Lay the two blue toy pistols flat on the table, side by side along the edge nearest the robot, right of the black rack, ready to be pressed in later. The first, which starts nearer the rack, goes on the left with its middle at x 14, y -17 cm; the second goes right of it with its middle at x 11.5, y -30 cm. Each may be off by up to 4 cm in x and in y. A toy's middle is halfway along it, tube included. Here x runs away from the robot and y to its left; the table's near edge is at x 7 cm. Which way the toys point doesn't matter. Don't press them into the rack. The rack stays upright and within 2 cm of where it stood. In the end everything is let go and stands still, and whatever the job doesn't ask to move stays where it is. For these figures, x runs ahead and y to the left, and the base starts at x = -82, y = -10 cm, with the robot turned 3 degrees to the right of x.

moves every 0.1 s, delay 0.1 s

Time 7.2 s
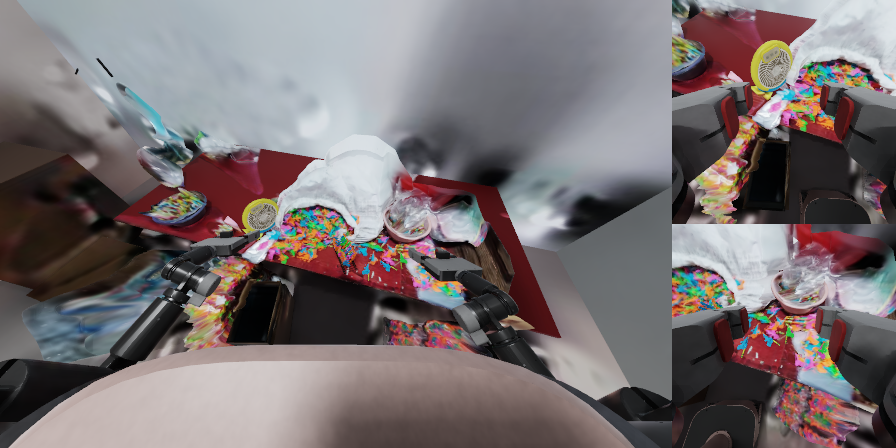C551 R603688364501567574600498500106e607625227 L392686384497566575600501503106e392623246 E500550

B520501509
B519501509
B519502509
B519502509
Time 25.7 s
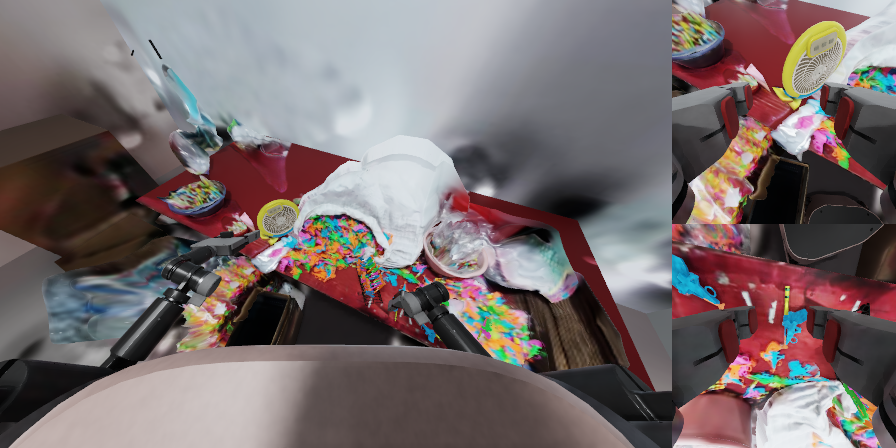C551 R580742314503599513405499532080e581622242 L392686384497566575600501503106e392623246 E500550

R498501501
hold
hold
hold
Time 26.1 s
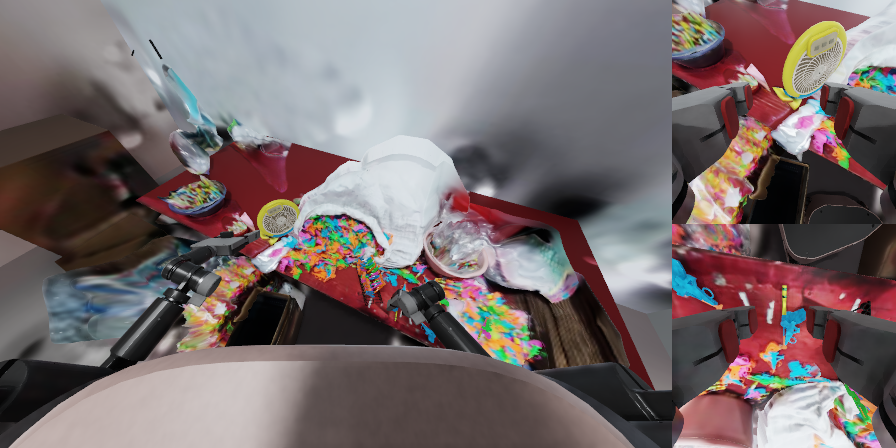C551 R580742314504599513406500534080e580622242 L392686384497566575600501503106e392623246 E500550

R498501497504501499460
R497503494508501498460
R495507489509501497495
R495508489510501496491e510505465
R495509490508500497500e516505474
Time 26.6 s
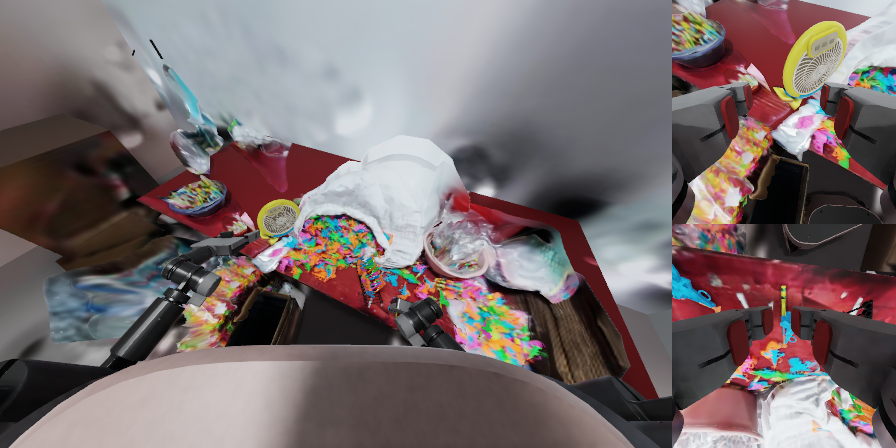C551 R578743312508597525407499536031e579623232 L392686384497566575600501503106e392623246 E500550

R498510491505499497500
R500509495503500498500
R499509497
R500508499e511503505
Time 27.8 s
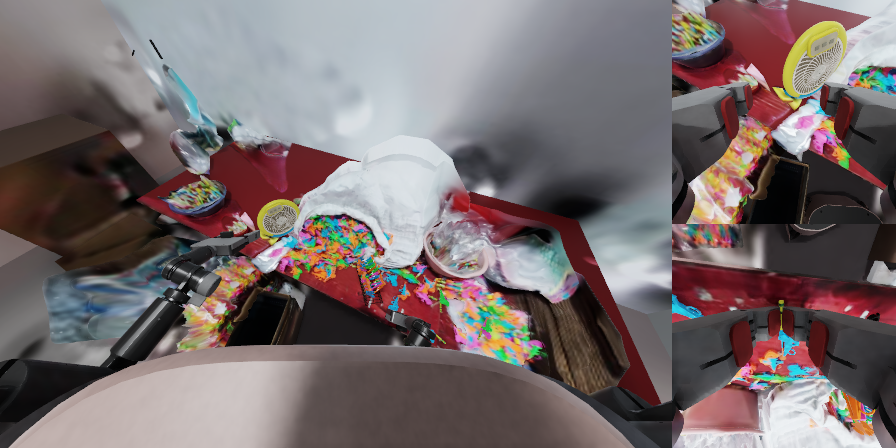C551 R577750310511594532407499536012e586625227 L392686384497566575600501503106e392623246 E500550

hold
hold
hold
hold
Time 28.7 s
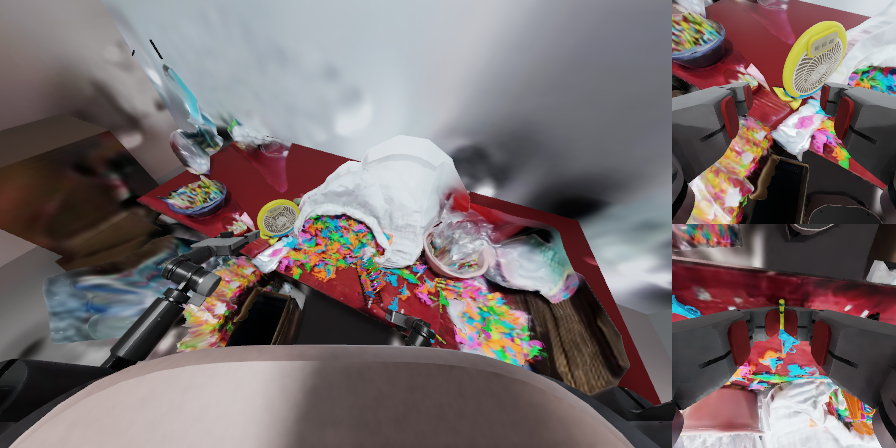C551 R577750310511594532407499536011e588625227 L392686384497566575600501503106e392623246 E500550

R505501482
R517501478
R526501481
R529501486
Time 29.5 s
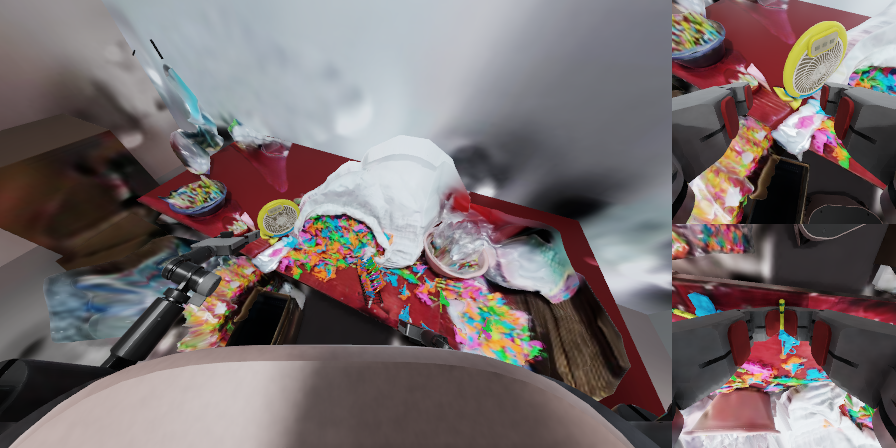C551 R589750299511594532407499536018e595624216 L392686384497566575600501503106e392623246 E500550

R500498500500500500508
hold
hold
hold
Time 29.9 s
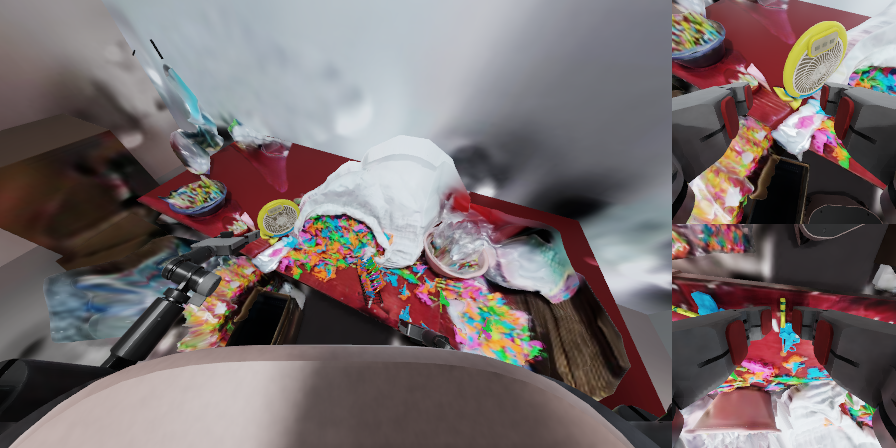C551 R589749299511594532407499536034e595624216 L392686384497566575600501503106e392623246 E500550

hold
hold
hold
hold
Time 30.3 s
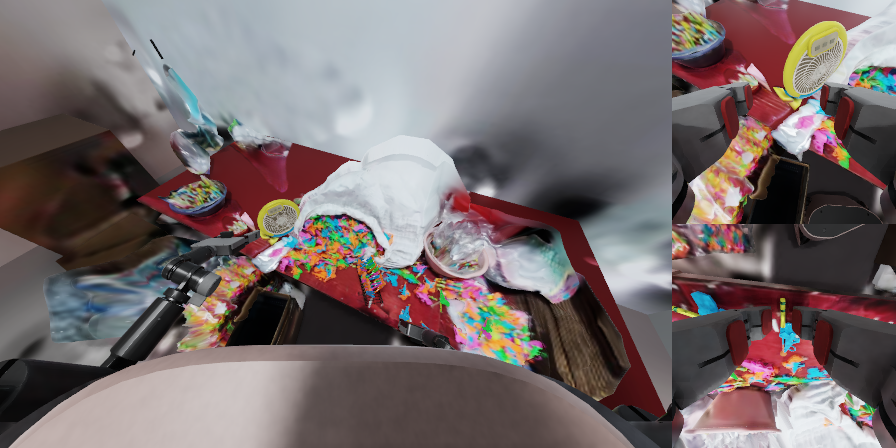C551 R589749299511594532407499536034e595624216 L392686384497566575600501503106e392623246 E500550

hold
hold
hold
hold
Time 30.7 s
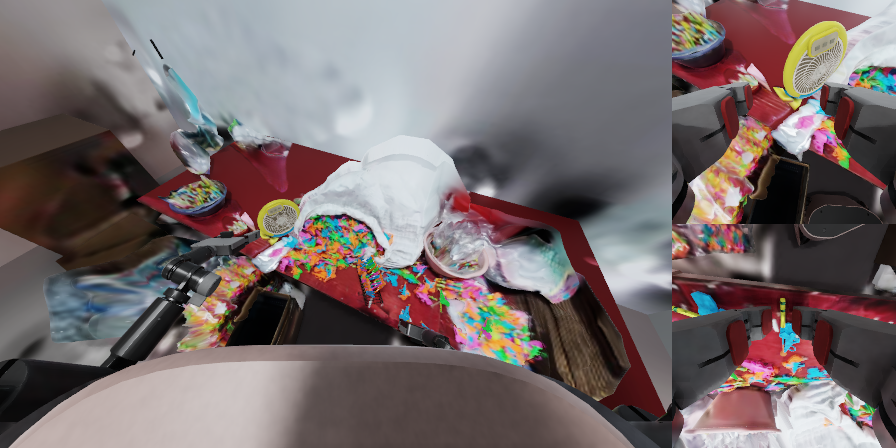C551 R589749299511594532407499536034e595624216 L392686384497566575600501503106e392623246 E500550

hold
hold
hold
R500493499
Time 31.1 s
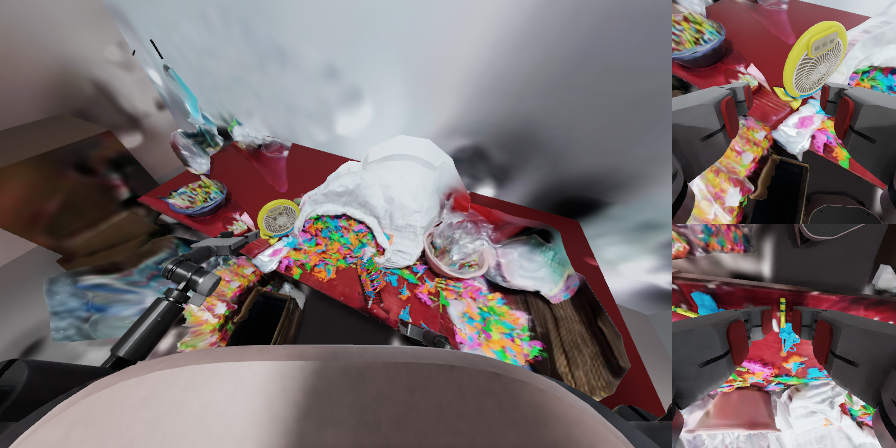C551 R589749299511594532407499536033e595624216 L392686384497566575600501503106e392623246 E500550

R500486500498500500500
R500473500493500502500
R499460502489500505500
R497457504489501506500
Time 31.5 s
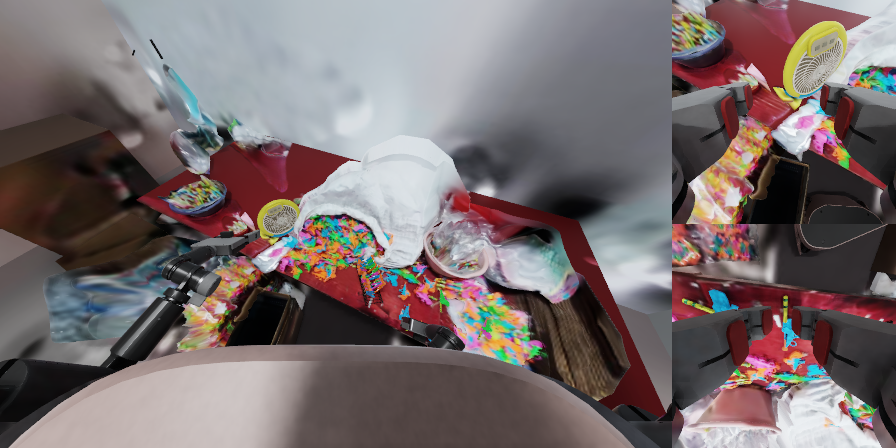C551 R590741298510597524407501536033e595625218 L392686384497566575600501503106e392623246 E500550

R498458505489501505500
R498470504492500504500
R500481503496500502500
R500491502
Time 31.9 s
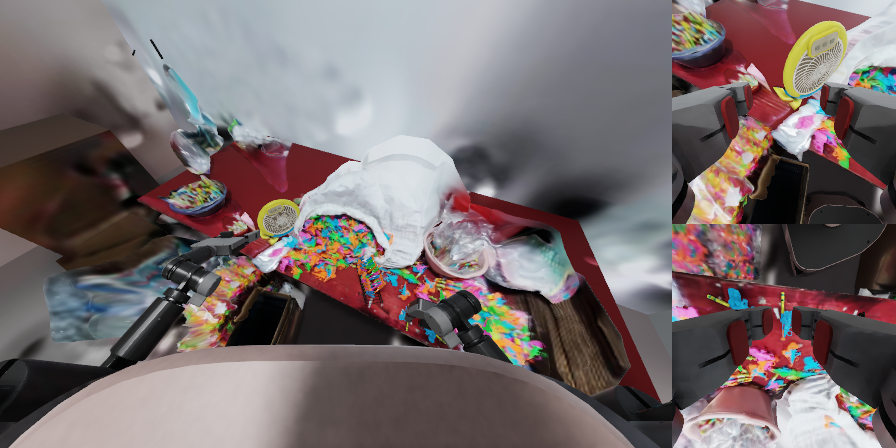C551 R589726299504599511407500536033e595626229 L392686384497566575600501503106e392623246 E500550

R499497502
R500500500
hold
hold
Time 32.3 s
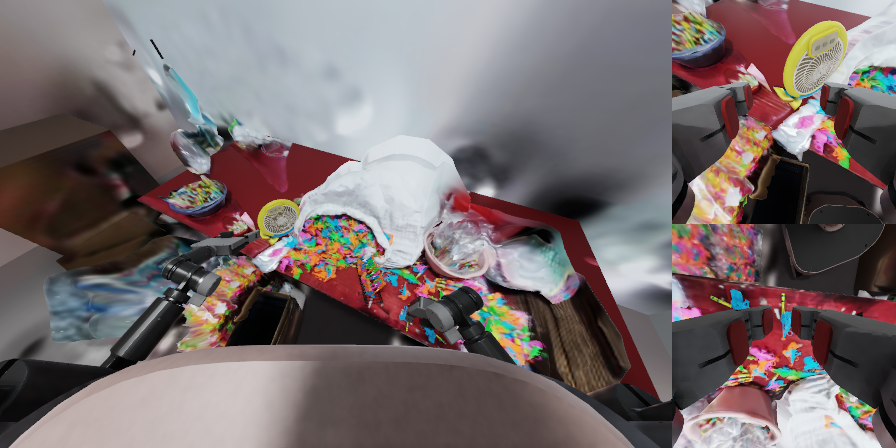C551 R589724299503599510407500536032e595626230 L392686384497566575600501503106e392623246 E500550

hold
hold
hold
hold
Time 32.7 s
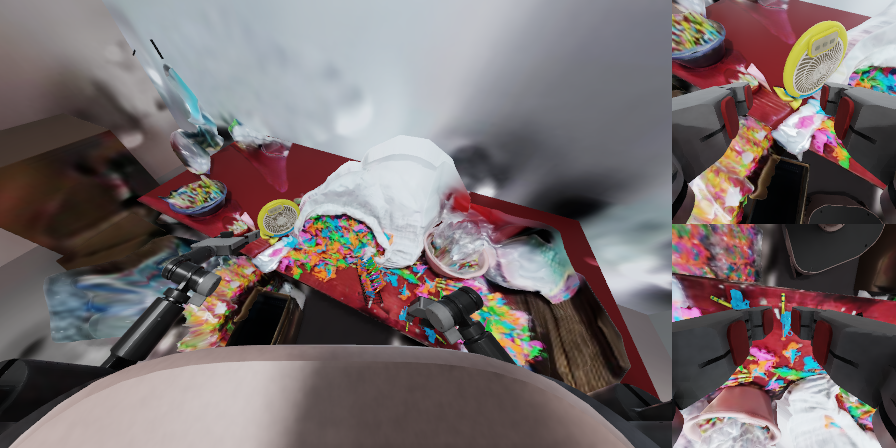C551 R589724299503599510407500536032e595626230 L392686384497566575600501503106e392623246 E500550

hold
hold
hold
hold
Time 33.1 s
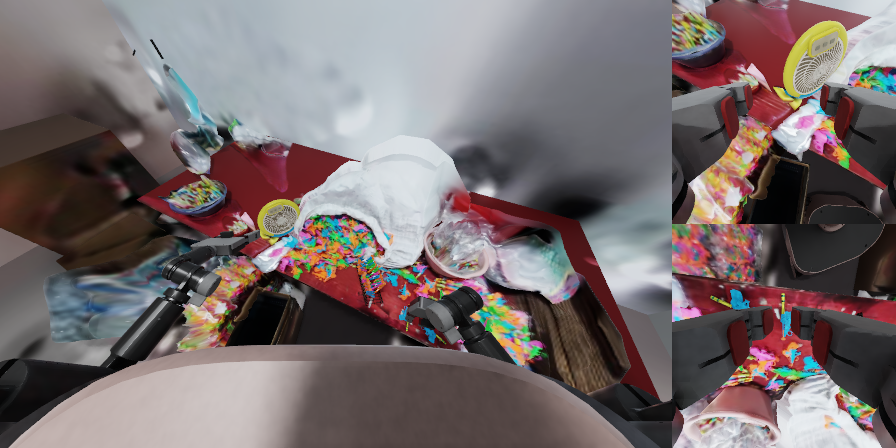C551 R589724299503599510407500536032e595626230 L392686384497566575600501503106e392623246 E500550

hold
hold
hold
hold
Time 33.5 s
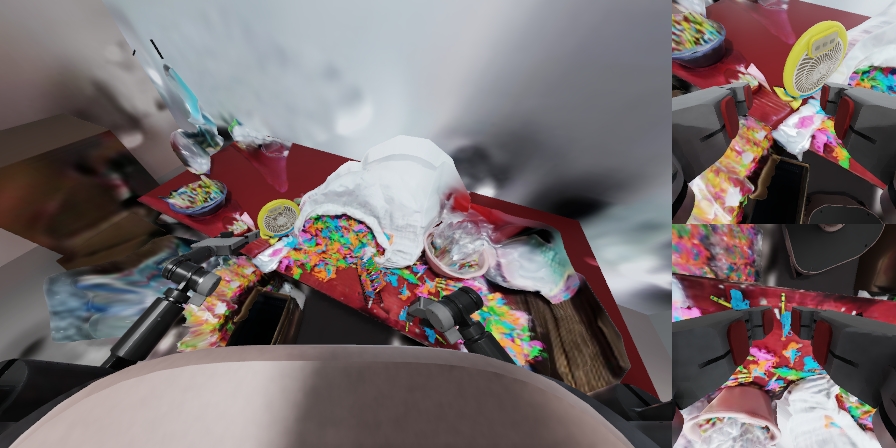C551 R589724299503599510407500536033e595626230 L392686384497566575600501503106e392623246 E500550

hold
hold
hold
hold
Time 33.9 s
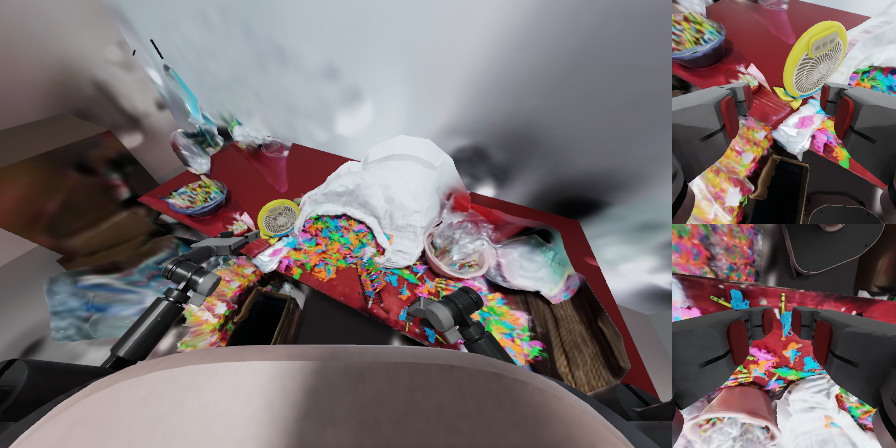C551 R589724299503599510407500536034e595626230 L392686384497566575600501503106e392623246 E500550

hold
hold
hold
hold
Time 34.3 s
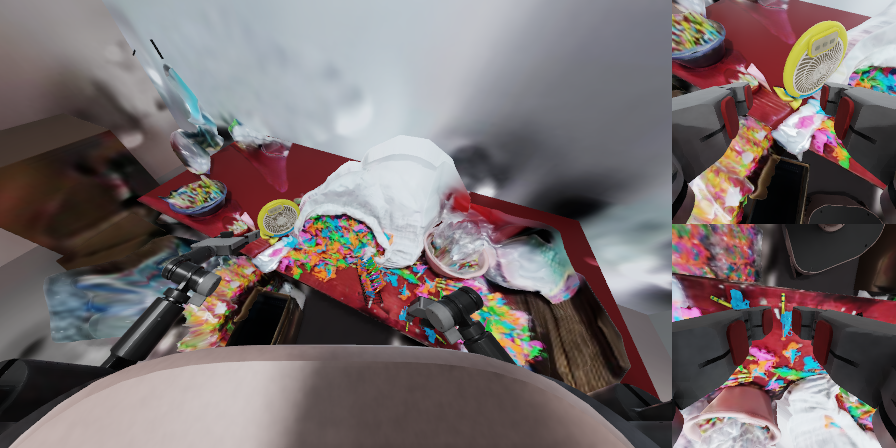C551 R589724299503599510407500536034e595626230 L392686384497566575600501503106e392623246 E500550

hold
hold
hold
hold
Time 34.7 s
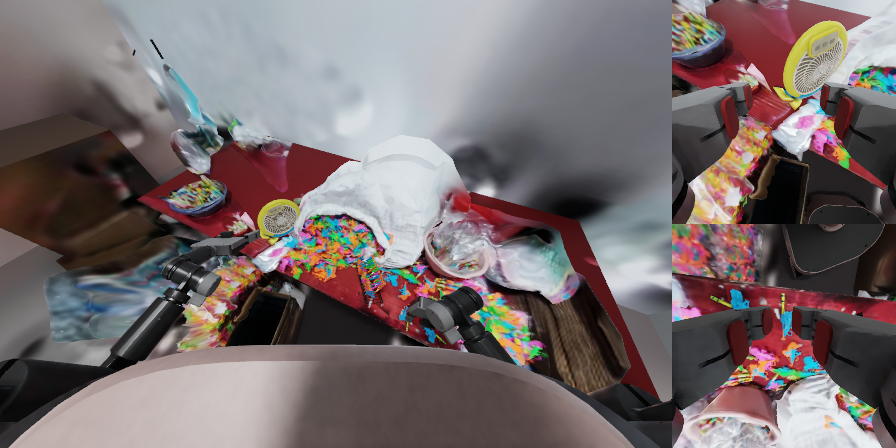C551 R589724299503599510407500536034e595626230 L392686384497566575600501503106e392623246 E500550

hold
hold
hold
hold
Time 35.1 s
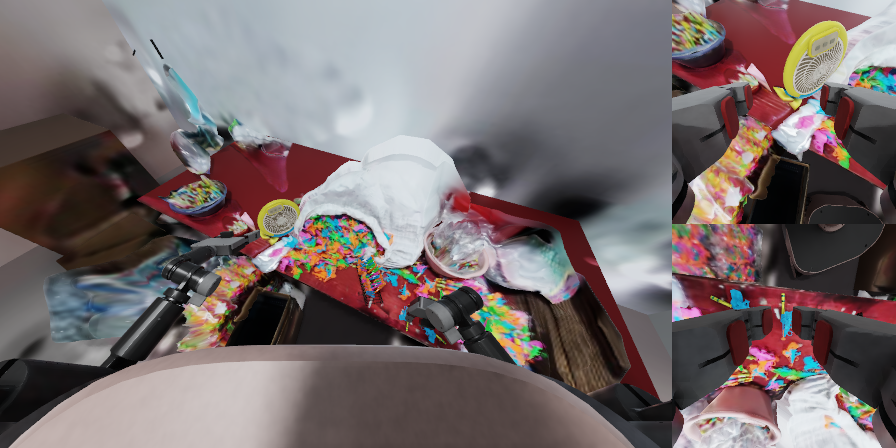C551 R589724299503599510407500536034e595626230 L392686384497566575600501503106e392623246 E500550

hold
hold
hold
hold
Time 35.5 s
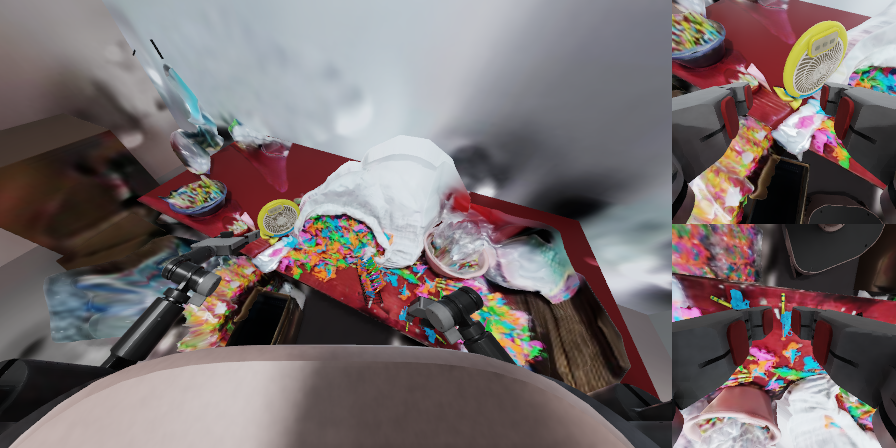C551 R589724299503599510407500536033e595626230 L392686384497566575600501503106e392623246 E500550

done
